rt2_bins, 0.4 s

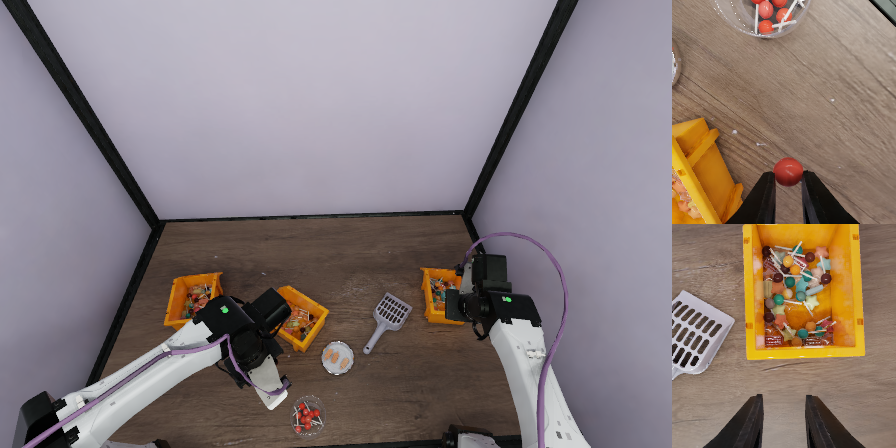R 289 -352 177, 48 -8 -87, -16 -99 0, 22. L 172 103 143, -2 -10 -99, -62 78 -6, 13. Camera -55 -30 873, 66 -5 -75, -5 -100 1

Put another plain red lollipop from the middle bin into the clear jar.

0 128 128 128 128 128 128 193 85 80 120 131 127 117 225
